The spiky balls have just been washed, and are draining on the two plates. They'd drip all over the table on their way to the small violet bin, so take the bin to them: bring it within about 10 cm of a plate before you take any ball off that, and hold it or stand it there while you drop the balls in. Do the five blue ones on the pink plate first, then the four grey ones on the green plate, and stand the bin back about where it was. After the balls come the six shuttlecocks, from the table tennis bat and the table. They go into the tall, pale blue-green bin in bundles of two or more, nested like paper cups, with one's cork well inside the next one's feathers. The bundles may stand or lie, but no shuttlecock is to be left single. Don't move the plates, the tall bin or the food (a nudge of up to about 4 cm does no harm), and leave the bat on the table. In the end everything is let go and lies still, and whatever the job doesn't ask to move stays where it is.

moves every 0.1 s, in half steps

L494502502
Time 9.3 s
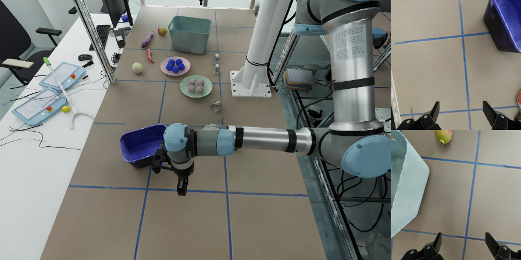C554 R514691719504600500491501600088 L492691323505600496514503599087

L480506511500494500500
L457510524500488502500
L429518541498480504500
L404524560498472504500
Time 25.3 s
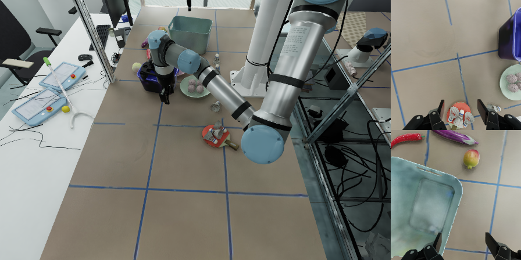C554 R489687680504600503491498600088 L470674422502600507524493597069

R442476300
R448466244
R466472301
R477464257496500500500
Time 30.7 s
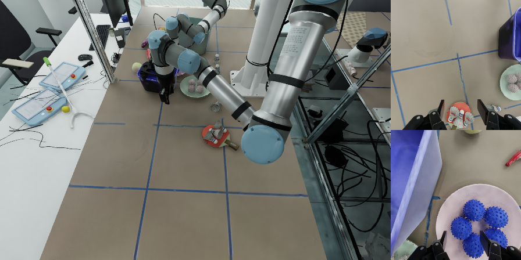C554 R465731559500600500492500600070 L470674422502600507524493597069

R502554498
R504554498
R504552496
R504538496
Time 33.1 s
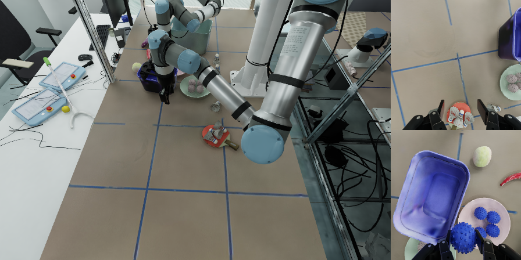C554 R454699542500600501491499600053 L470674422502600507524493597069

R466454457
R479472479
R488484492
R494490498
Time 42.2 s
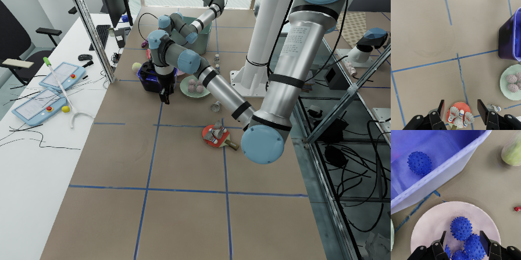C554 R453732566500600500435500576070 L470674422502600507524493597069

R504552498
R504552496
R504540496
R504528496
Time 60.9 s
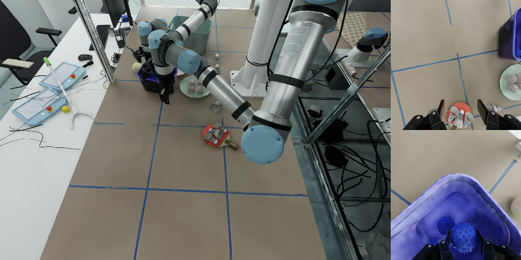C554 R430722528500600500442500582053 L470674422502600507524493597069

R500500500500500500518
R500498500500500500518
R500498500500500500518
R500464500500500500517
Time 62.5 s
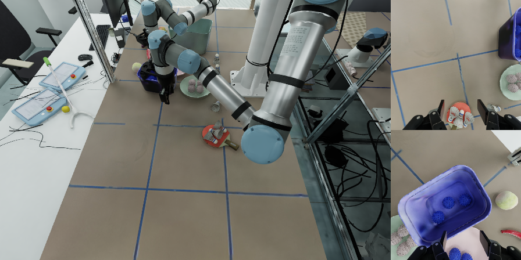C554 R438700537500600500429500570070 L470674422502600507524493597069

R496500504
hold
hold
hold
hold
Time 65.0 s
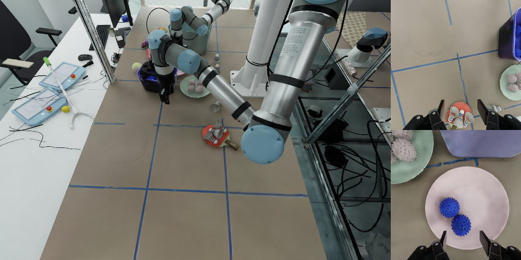C554 R471727580500600500403500522070 L470674422502600507524493597069

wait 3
R498512500
R500524498
R500536498
R500544498
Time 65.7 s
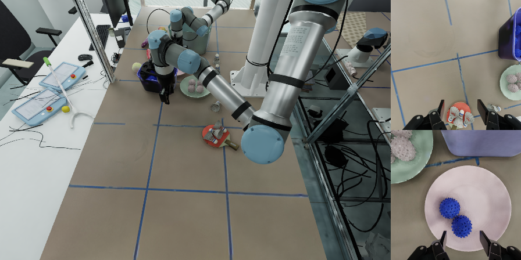C554 R471729580500600500403500522070 L470674422502600507524493597069

R500548498
R500550500
R502550500
R502550500
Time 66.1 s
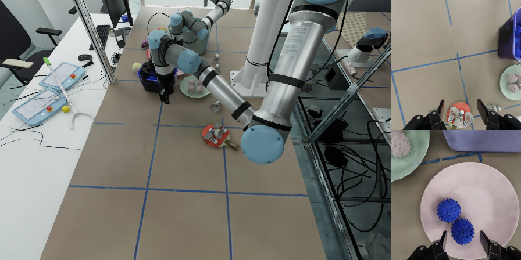C554 R471735580500600500403500522070 L470674422502600507524493597069

R502540500
R500528500
R500518500
R500510500500500500460
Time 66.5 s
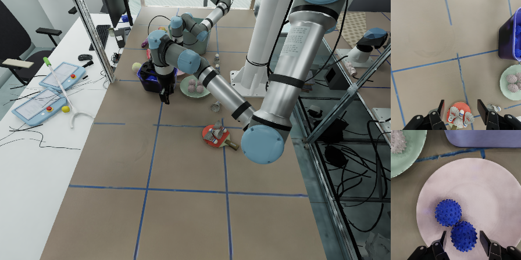C554 R471739580500600500403500522070 L470674422502600507524493597069

R498504498500500500460
R498502498500500500460
hold
R498500498500500500460
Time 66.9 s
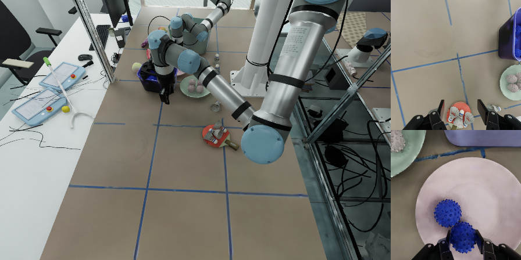C554 R471739580500600500403500522053 L470674422502600507524493597069

R500500498500500500460
R500466500500500500460
R500432500500500500460
R493392482
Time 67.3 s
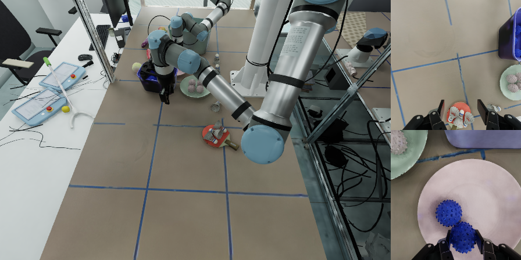C554 R471737580501600500403500522053 L470674422502600507524493597069

R485362467
R473358431
R462362403
R456370382
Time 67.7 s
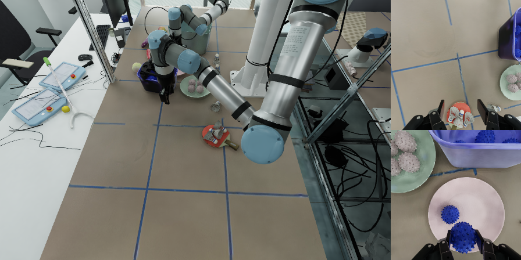C554 R468721572501600500403500522053 L470674422502600507524493597069

R462402403
R460406397
R458406394
R453400380
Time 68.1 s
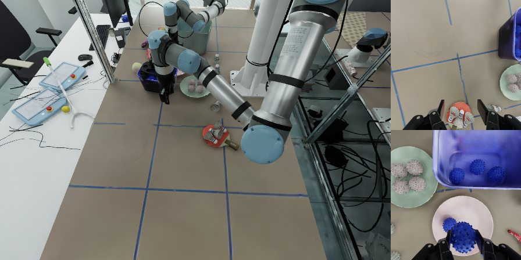C554 R464709559500600500403500522053 L470674422502600507524493597069

R453400378
R454402382
R467426413
R476450443
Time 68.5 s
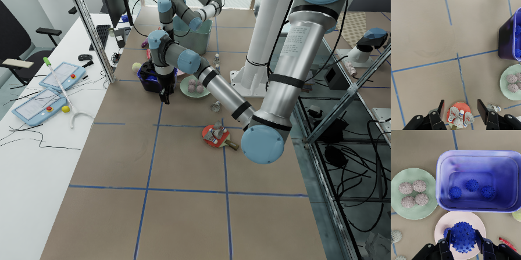C554 R459699545500600500403500522053 L470674422502600507524493597069

R487470470
R491484486
R496490496
R496494500
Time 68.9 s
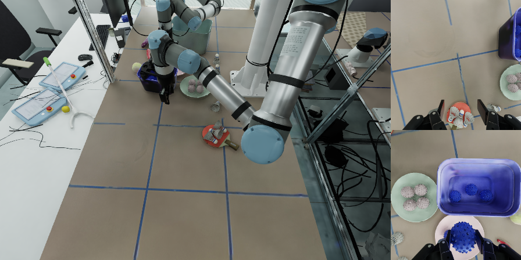C554 R458696542500600500403500522053 L470674422502600507524493597069

R498496502
R498498502
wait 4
R496506492
R485524473
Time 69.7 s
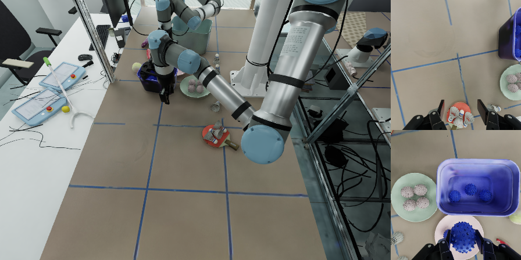C554 R457696542500600500403500522053 L470674422502600507524493597069

R472548445
R459576413
R454602388
R453616374
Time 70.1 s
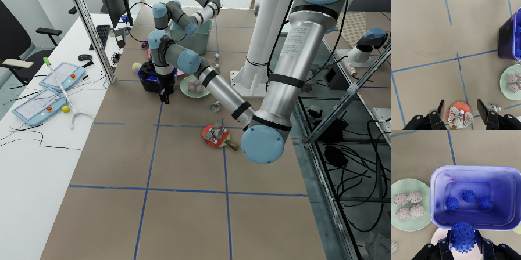C554 R452704534500600500403500522053 L470674422502600507524493597069

R459622369
R467618379
R478602395
R489578420
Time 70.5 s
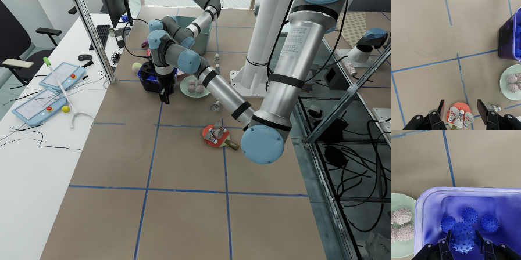C554 R447717520500600500403500522053 L470674422502600507524493597069

R496552448
R501532468
R503518482
R504510490
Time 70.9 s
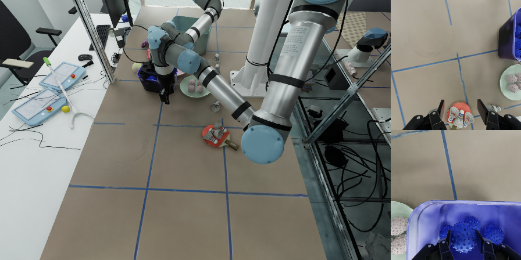C554 R447722515500600500403500522053 L470674422502600507524493597069

R504506492
R504504494
R504502496
R504502498
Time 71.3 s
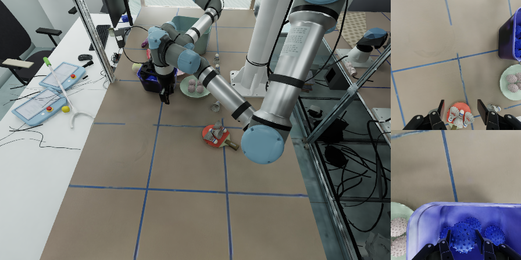C554 R447722514500600500403500522053 L470674422502600507524493597069

hold
hold
hold
hold
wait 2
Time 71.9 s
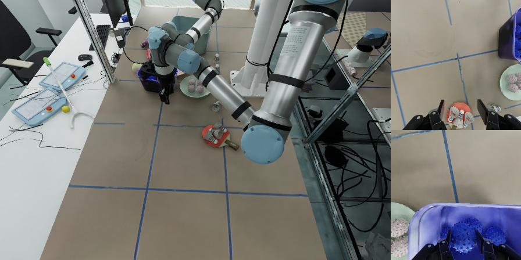C554 R447722514500600500403500522053 L470674422502600507524493597069

hold
hold
hold
R498500502500500500518
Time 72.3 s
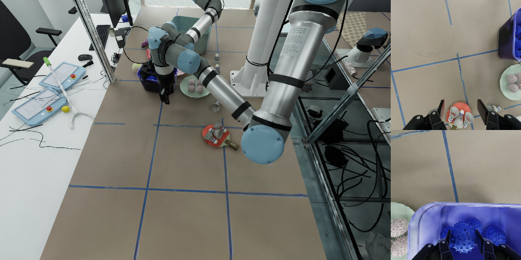C554 R447723514500600500403500522053 L470674422502600507524493597069

R498498500500500500518
R498496500500500500518
R498496500500500500518
R500466504500500500517
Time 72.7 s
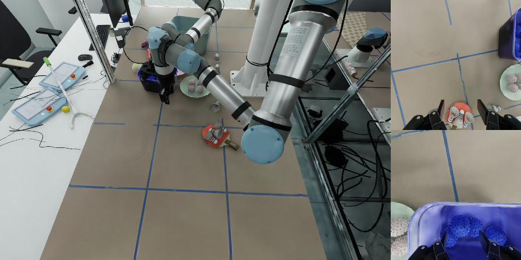C554 R447723514501600501403500522069 L470674422502600507524493597069

R502436508
R519412537
R535398567
R550392594
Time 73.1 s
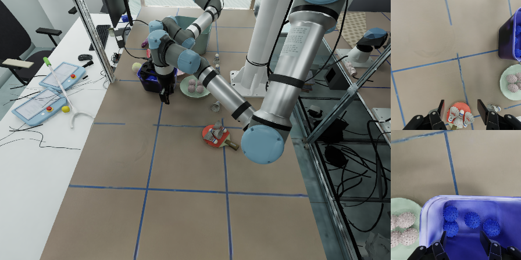C554 R449714518501600501403500522071 L470674422502600507524493597069

R560390612
R562398614
R560406610
R543432580
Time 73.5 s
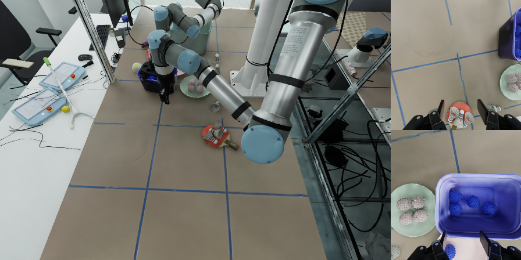C554 R456701531501600500403500522071 L470674422502600507524493597069

R528454553
R515474529
R507486516
R502492508
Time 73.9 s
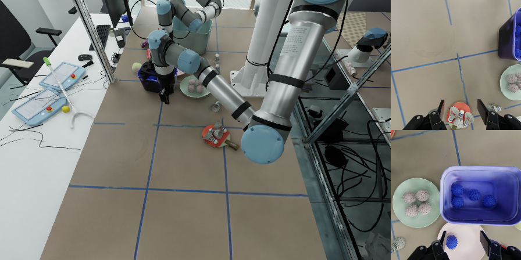C554 R459697536501600500403500522071 L470674422502600507524493597069

R500496504
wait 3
R500502496
R500502496
hold
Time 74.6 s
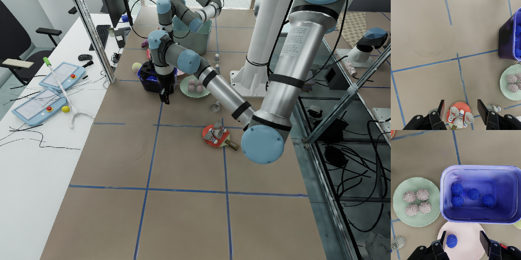C554 R459697537500600500403500522071 L470674422502600507524493597069

hold
hold
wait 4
R509522518
R528574561
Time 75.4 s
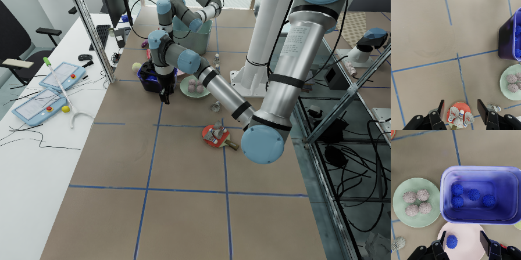C554 R459698536500600500403500522071 L470674422502600507524493597069

R559636620
R589682675
R580654651
R590648661
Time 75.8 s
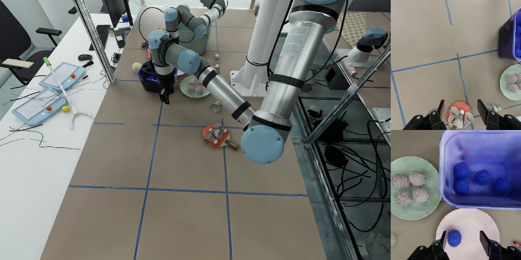C554 R467715552500600500403500522071 L470674422502600507524493597069

R577614635
R558580600
R539550567
R521526537
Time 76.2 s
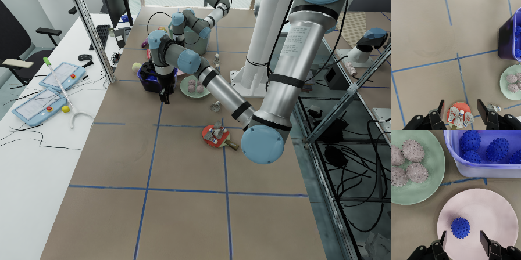C554 R475726565500600500403500522071 L470674422502600507524493597069

R511512520
R504504510
hold
R496496496
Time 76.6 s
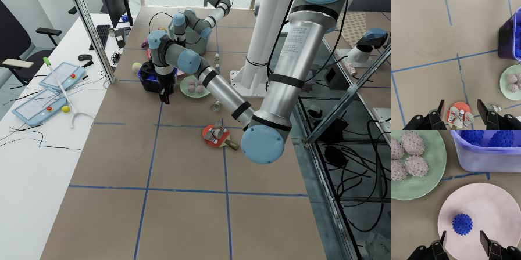C554 R476728568500600500403500522071 L470674422502600507524493597069

R496496494
R496496492
R496496492
R496496496
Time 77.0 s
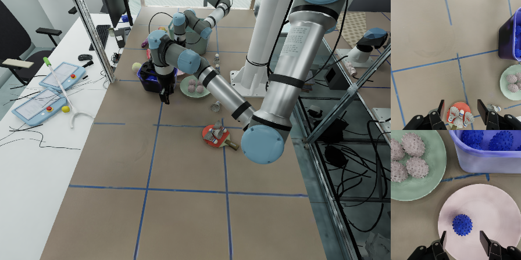C554 R476728567500600500403500522071 L470674422502600507524493597069

hold
hold
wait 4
R502514502
R502526500
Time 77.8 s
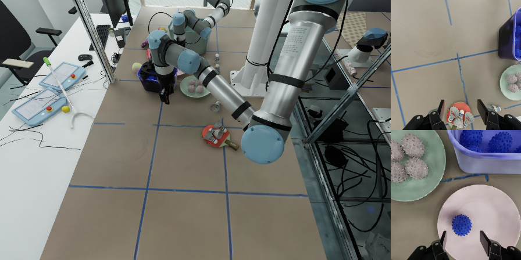C554 R476727567500600500403500522071 L470674422502600507524493597069

R502538500
R502546500
R504550498
R504552498
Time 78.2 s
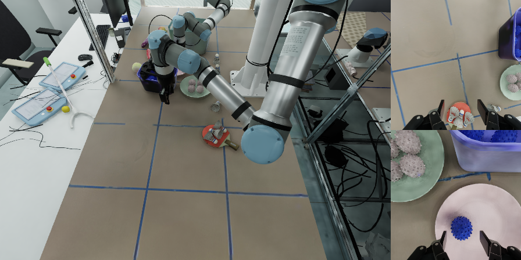C554 R475732567500600500403500522071 L470674422502600507524493597069

R504552498
R504554500
R504542500
R504530498
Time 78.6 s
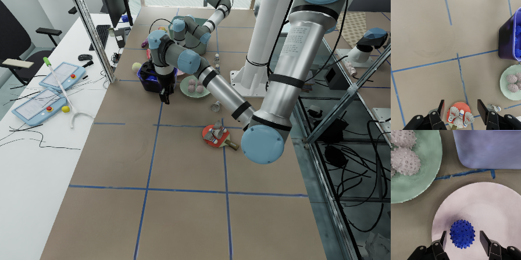C554 R475738567500600500403500522071 L470674422502600507524493597069

R504518498
R504510498500500500460
R502506498500500500460
R502504498500500500460
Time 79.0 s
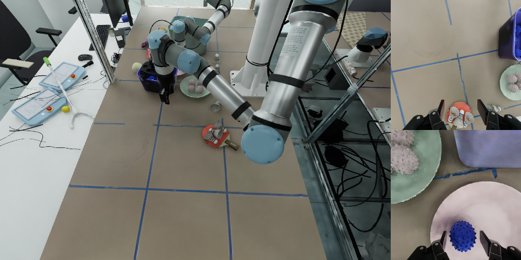C554 R476739567500600500403500522065 L470674422502600507524493597069

R502504498
R502502498500500500460
R502502498500500500460
R502466498500500500460
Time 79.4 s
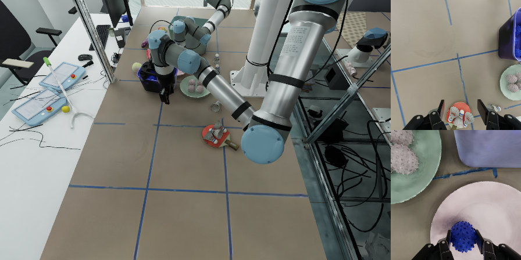C554 R476739567500600500403500522053 L470674422502600507524493597069

R502432498500500500460
R487392484
R471362473
R444356448
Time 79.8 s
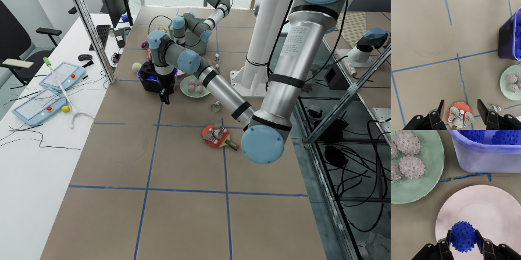C554 R475730565500600501403500523053 L470674422502600507524493597069

R423360425
R433394434
R425402425
R417404419
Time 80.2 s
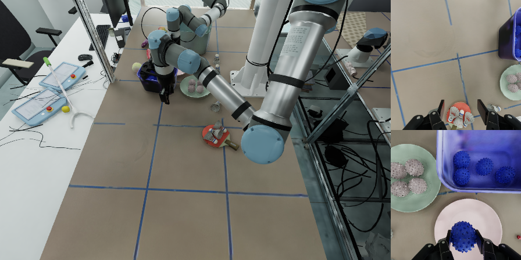C554 R467716557500600500403500522053 L470674422502600507524493597069

R406398407
R398390398
R419412421
R423416427
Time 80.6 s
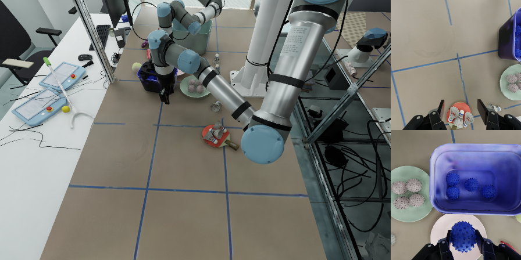C554 R455703544500600500403500522053 L470674422502600507524493597069

R427420431
R444438448
R461454463
R475472479
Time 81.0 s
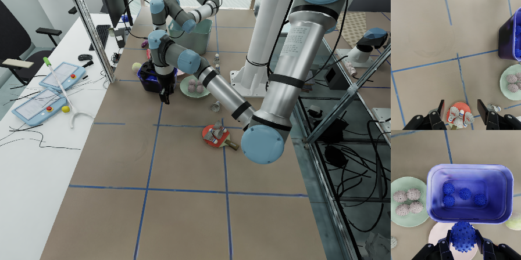C554 R450698539500600500403500522053 L470674422502600507524493597069

R486482491
R492488496
R494492500
R496494500
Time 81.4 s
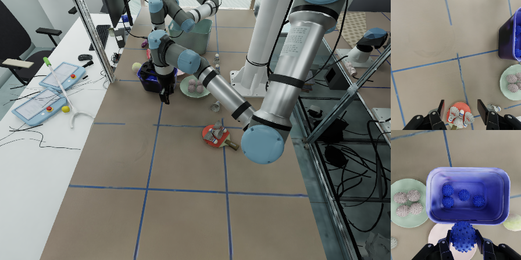C554 R448696538500600500403500522053 L470674422502600507524493597069

R498496502
hold
hold
hold
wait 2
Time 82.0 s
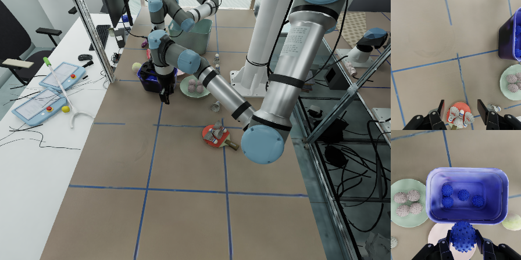C554 R448696538500600500403500523053 L470674422502600507524493597069

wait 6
R496504494
R483516483
R469534467
R450552448
